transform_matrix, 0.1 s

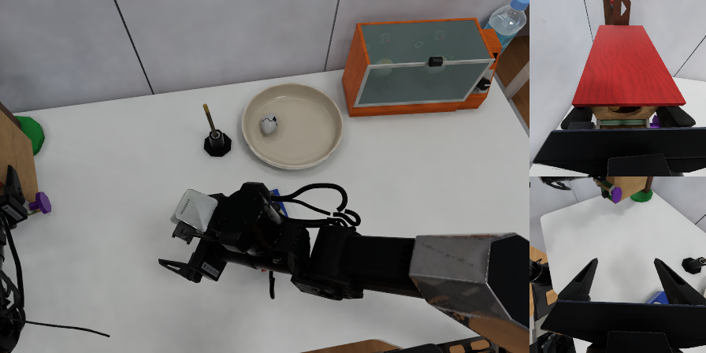R 280 139 137, 44 77 -47, 87 -49 0, 96. L 406 431 154, 96 21 -17, 22 -98 1, 84. Camera 82 49 673, 44 -8 -89, -18 -98 0
right matrix: 0.231 0.870 0.435 0.280 0.408 -0.493 0.769 0.139 0.883 0.000 -0.469 0.137; gripper: 0.096
left matrix: 0.168 0.216 0.962 0.406 0.049 -0.976 0.211 0.431 0.985 0.012 -0.174 0.154; gripper: 0.084

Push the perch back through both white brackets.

right matrix: 0.231 0.870 0.435 0.280 0.408 -0.493 0.768 0.139 0.883 0.000 -0.469 0.137; gripper: 0.097
left matrix: 0.157 0.251 0.955 0.426 0.055 -0.968 0.246 0.445 0.986 0.014 -0.165 0.161; gripper: 0.050
